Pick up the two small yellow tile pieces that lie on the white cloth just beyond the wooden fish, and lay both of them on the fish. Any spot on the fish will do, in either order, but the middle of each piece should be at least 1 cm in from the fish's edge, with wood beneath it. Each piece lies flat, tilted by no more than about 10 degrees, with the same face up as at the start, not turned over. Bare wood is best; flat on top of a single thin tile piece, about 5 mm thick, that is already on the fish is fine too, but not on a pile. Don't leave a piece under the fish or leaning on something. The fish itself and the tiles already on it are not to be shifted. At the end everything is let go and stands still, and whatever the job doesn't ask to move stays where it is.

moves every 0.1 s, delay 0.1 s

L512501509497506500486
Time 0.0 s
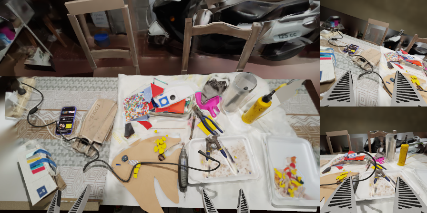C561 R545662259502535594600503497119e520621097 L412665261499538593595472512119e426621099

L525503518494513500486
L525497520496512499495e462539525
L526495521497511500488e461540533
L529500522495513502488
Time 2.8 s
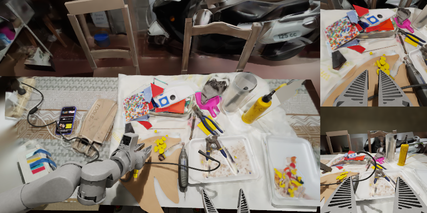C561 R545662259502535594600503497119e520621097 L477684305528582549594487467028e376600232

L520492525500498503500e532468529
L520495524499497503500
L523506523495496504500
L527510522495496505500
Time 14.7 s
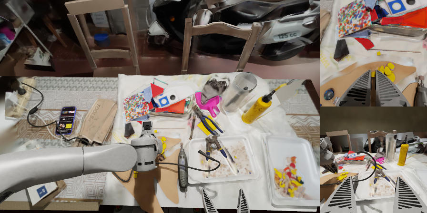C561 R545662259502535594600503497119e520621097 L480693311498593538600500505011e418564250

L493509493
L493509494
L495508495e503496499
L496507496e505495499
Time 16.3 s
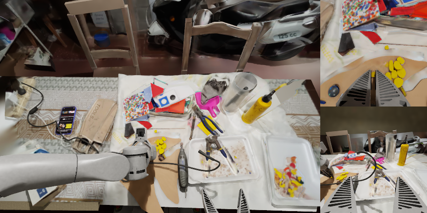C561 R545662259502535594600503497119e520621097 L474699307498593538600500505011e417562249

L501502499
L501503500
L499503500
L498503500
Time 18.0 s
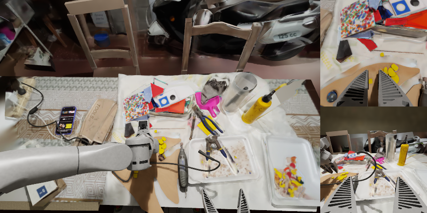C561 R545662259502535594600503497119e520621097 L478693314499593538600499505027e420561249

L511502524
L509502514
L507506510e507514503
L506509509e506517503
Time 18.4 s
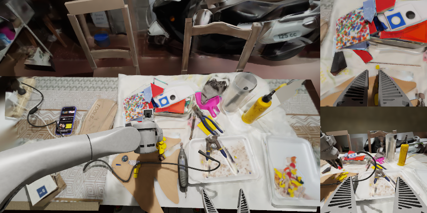C561 R545662259502535594600503497119e520621097 L482692323499592538600499505027e427564250

L501512508
L502509507
L503506507
L503504506
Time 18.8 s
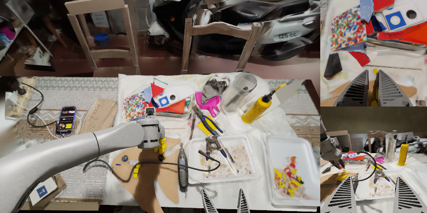C561 R545662259502535594600503497119e520621097 L483695326498593537600499505027e429568250

L503504505
L503504505
L503504505
L502503505
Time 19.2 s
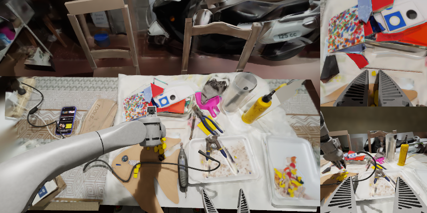C561 R545662259502535594600503497119e520621097 L484697328498593537600499505027e432570250

L501502503
Le498505501
Le497505501
L497502500
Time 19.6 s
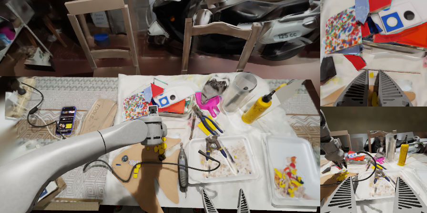C561 R545662259502535594600503497119e520621097 L485697329499593538600499505027e432572250

L497501500
L498500501
hold
hold
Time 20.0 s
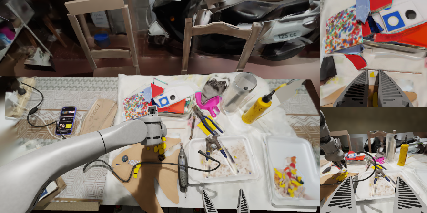C561 R545662259502535594600503497119e520621097 L485698329499593538600499505027e432572250

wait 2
L499502500
L498504500
L497506500
L498504500
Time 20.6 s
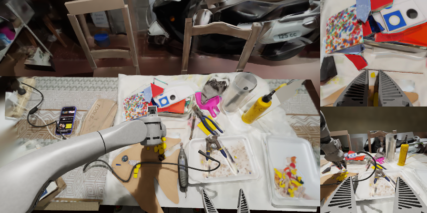C561 R545662259502535594600503497119e520621097 L484699329499593537600500505027e432573251

L499503501
L501504501
L501504501
L501503500
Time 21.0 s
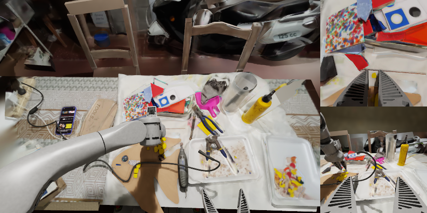C561 R545662259502535594600503497119e520621097 L484700329498593537600500505027e432574251

hold
hold
L501502500
L501503500
L501502500
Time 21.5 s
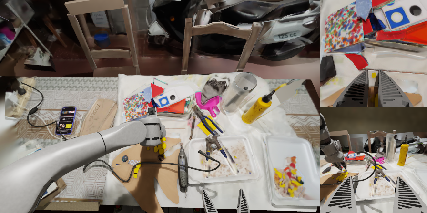C561 R545662259502535594600503497119e520621097 L484701329499593537600500505028e432574251

L501501501
L500500500
hold
L500499500
L500498499
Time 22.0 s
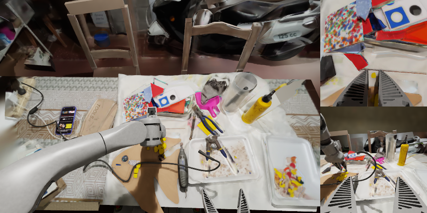C561 R545662259502535594600503497119e520621097 L484701329499593537600499505028e432574251

hold
hold
L500499501500500500471
L500499501500500500471
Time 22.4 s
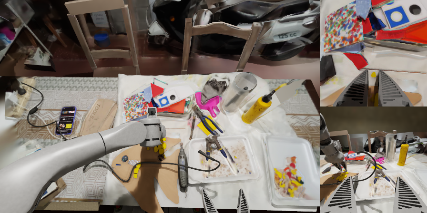C561 R545662259502535594600503497119e520621097 L484701329499593537600499505020e432574251

L500499501500500500490
L500499500500500500490
L500500500500500500490
L500495499
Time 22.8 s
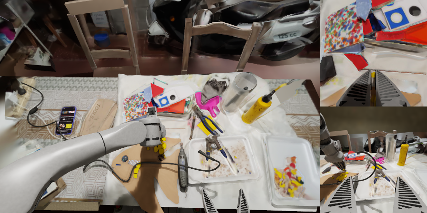C561 R545662259502535594600503497119e520621097 L484700329499593538600499505011e432574251

L500490499
L496488489
L492487479
L488492477
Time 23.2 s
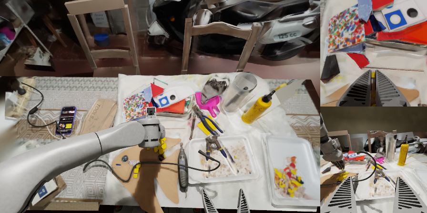C561 R545662259502535594600503497119e520621097 L483697326499593538600500504011e429571251

L488497480
L490500483
L493500490
L494502493
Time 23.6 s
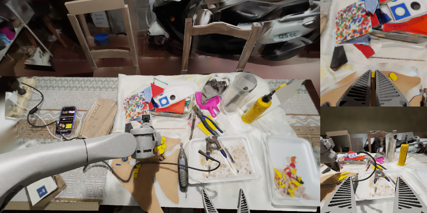C561 R545662259502535594600503497119e520621097 L479696319499593537600499505011e421567250

L495503494
L495504494
L496503495e502496499
L497503496e503495499
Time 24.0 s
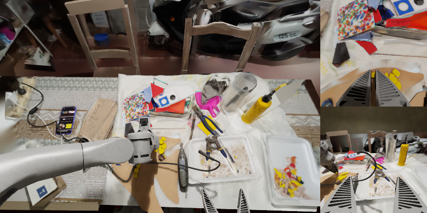C561 R545662259502535594600503497119e520621097 L476697316499593537600500505011e419567250

L501500496
L500502494
L499503494
L500502497
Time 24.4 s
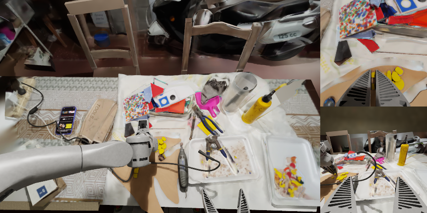C561 R545662259502535594600503497119e520621097 L476698314498593537600500505011e419565250

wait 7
L500502500
L500503500
L500503500
hold
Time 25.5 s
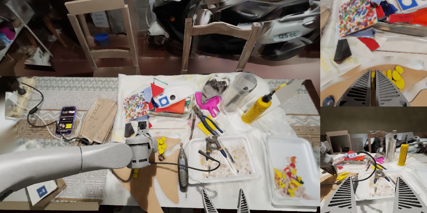C561 R545662259502535594600503497119e520621097 L476699314499593537600499505011e418566250

L500501500500500501519
L500500500500500501519
L499500501500500500515
hold
